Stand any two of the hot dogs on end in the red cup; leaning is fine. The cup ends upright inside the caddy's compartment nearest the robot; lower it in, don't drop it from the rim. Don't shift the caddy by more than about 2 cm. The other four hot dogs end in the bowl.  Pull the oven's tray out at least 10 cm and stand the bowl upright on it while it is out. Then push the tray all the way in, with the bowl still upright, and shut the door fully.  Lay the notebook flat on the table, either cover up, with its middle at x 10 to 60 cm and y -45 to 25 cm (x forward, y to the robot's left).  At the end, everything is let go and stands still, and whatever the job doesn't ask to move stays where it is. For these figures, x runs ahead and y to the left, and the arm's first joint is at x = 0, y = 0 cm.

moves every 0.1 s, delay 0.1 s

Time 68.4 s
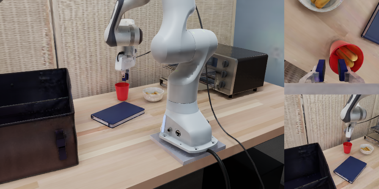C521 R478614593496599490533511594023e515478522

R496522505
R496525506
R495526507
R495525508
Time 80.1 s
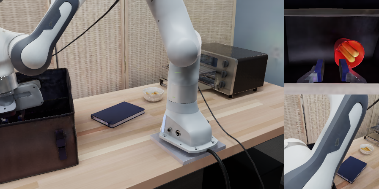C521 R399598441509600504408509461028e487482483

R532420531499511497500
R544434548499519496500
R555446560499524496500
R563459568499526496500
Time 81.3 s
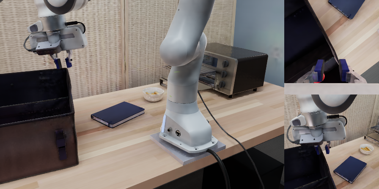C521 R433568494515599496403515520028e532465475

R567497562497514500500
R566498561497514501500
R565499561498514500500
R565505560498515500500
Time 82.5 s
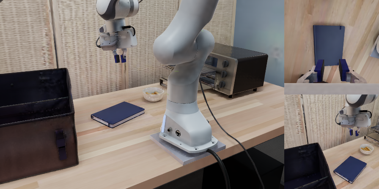C521 R479581553511598487428517568028e537465481

R546546559498518498500
R544544561497518498500
R543542563497518498500
R543542564498518498500
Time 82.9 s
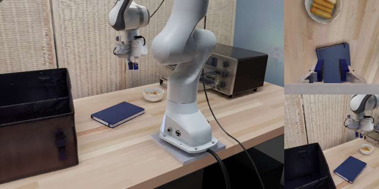C521 R491592568510598484441519579028e531466494

R542543564498518498500
R540543561498518499500
R537542558498518500500
R526540543498514501500
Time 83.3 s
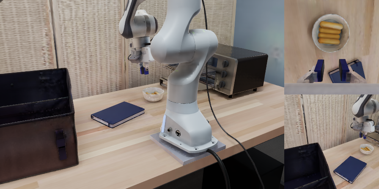C521 R505604586510598482457520588028e525471511

R516537530498510502500
R505535515498506502500
R499534506498503503500
R497530501498502503500
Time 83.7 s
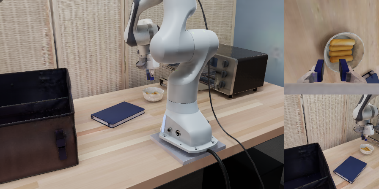C521 R511615596510598480466522592028e521478524

R497527499499502504500
R497523499499502504500
R498519499499501504500
R498517499499501504500
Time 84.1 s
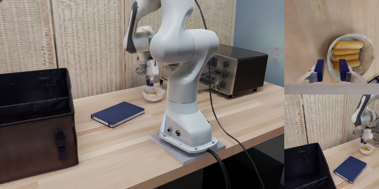C521 R511624596511597480467522592028e518483530

R499516499499501504500
R499514499499501505500
R499513499499501505500
R499509499499501505500
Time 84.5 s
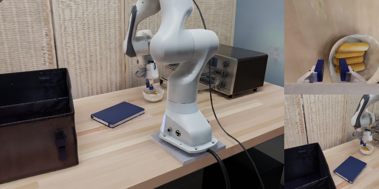C521 R511629596511597480467522592028e517485532

R499505499499501504500
R499502499499501504500
R499500498499501504500
R499500498499501504500
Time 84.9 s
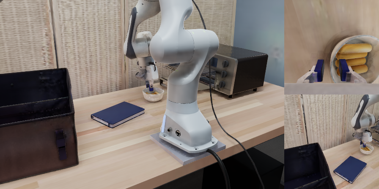C521 R511630597510597480467522592028e517486533

R499500497499501504500
R499500497499501504500
R499500497499501504500
R499500497499501504500
R499500497499501504500
R500500498499501504500
R501500498
R501500498
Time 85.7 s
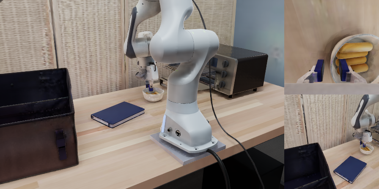C521 R510630596508598479467522592028e517486534

R500499498
R499499498
R499499498
R500499498
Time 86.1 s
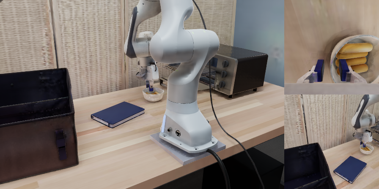C521 R511630596507598479467522592028e518486534

R500499498
R500499498
R500499498500500500472
R500499498500500500472
R501499498500500500486
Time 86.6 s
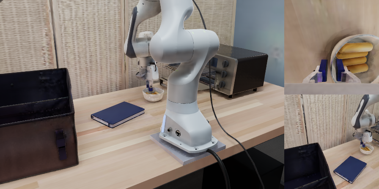C521 R510630596507598479467522592004e518486534

R501499498
R501499498
R501499498
R501489498
R501480498
R502468500
R505457501
R515443507499498499497
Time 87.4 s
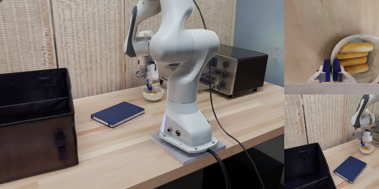C521 R510628597506598480467521592004e519485533

R526434513499497499497
R537428520499495498497
R543426525499495498497
R546429528499495497497
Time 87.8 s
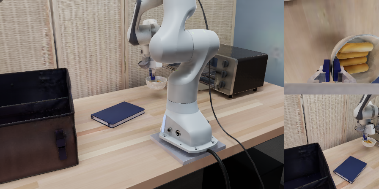C521 R517610603505598480465520591004e524478525

R546432530499494497497
R550444535499494497497
R554454539499494496497
R560470544499494496497
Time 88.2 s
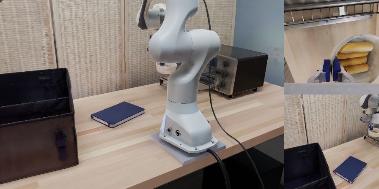C521 R530593612504598481460519590004e530475522

R564483547498494495497
R562495548497493495497
R558502548497493494497
R545509540496494494497
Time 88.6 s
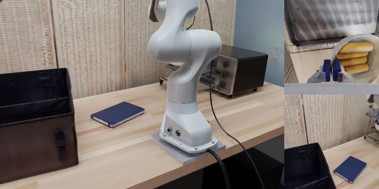C521 R546588622504598483455517588004e533477526

R534512531496495494497
R525514523496497495497
R521513518497498495497
R520512516497499496497
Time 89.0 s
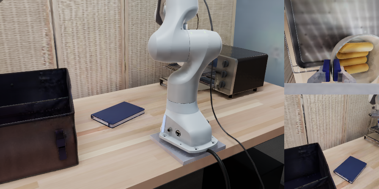C521 R556593630506598482452518586004e535483534

R520512515498499496497
R517511513498499496497
R513510511499499497497
R508510510499499497497
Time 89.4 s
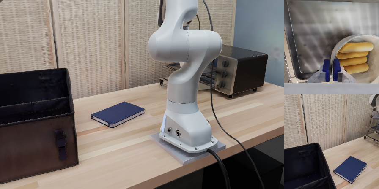C521 R560597632507598481452520585004e535487538

R506509510499500497497
R504508509
R504507509
R504506509
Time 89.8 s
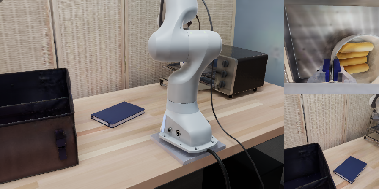C521 R561600633508598480452521585004e536488540

R504506509
R504506509
R504506508
R504506508
R503506507
R502506506
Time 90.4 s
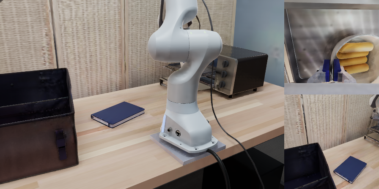C521 R561600633508598481452521585004e536489540

R502506506
R502506506
R502506506500500498519
R502506505500500498519
R501505505500500498513
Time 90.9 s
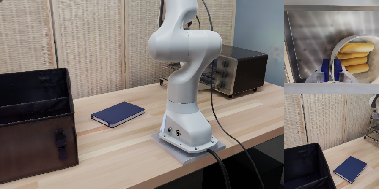C521 R562600634508598481452521585014e536489540

R501502505
R501499505
R501498505
R501498504
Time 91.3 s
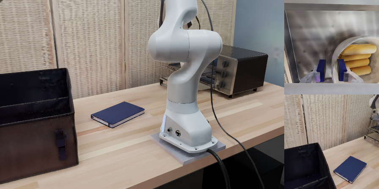C521 R562601634508598481452521585021e536490541

R500488506
R499479507
R496470505500500497500
R492463501501500497500
R480468480508499492500
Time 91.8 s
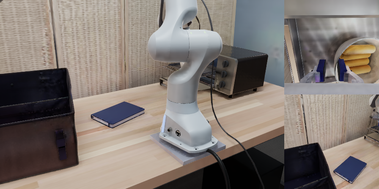C521 R561597637508598483452519585021e535488539

R469474460515499488500
R457482439521498484500
R450488421524497483500
R452500419522497487500
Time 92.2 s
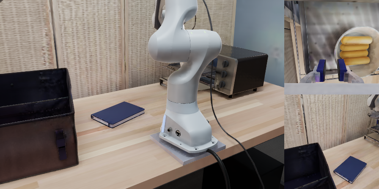C521 R555593634522598498453512587021e532482532

R457510425518497492500
R470523442512498497500
R482531460507500499500
R489537475504500499500
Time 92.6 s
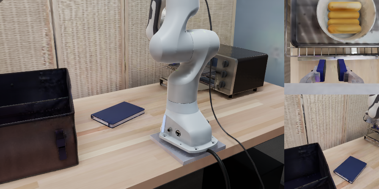C521 R541599615531594516451501587021e530474519

R492541485
R499537494
R505532500
R512520505
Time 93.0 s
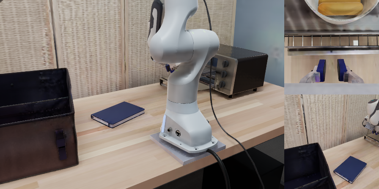C521 R540609612531594517451500587021e528476522

R517509510
R522501514
R525498516
R531498518
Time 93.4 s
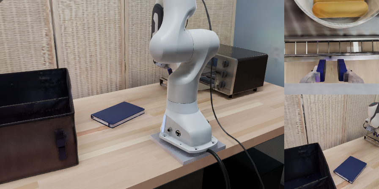C521 R545612614532593517452500588021e528479527

R535499520
R537500523
R538501524
R538502525
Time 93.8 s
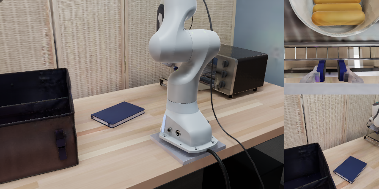C521 R556612620532593518451500587021e531480530

R537502525
R537502525
R536502525
R536502525
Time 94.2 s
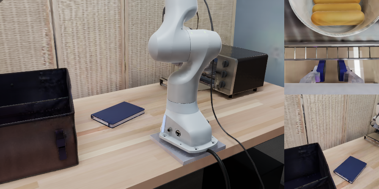C521 R565612625532593518451500587021e535483534

R536503525
R531503521
R525502518
R519502514
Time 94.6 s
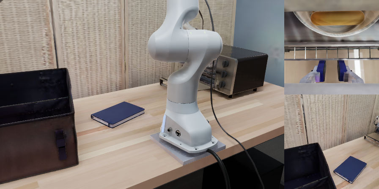C521 R576612631532593519451499587021e539486537

R515501513
R513501511
R513500511
R514500511
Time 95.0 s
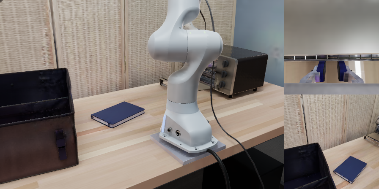C521 R581612634532593519451499587021e542488540

R515500511
R514500510
R513499509
R513497508
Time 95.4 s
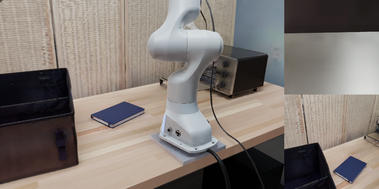C521 R582613636531593519451499587021e543490541

R513496508
R513495507
R513494507
R513494507
R513494507
R513494507
R513494507
R513494507
R513494507
R503494501
R493494496
R479494488500500497500
R464494479501500495500
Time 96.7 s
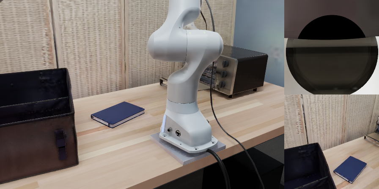C521 R582614636531593519451499587021e542490541

R447493467504501490500
R435490457507501486500
R428487449509501484500
R426485446510500484500
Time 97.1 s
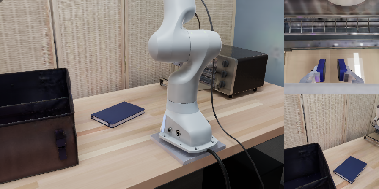C521 R569615631541588522451501587021e531489539

R428484446510500484500
R432485446510501484500
R442492450510502484500
R449499454510501484500
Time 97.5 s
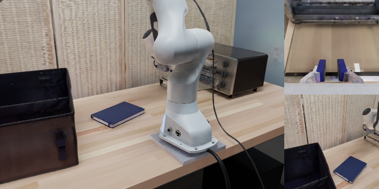C521 R546614619555577531450501587021e509486530

R466512465509501486500
R483522475508501488500
R498533487506501489500
R507540495506500490500
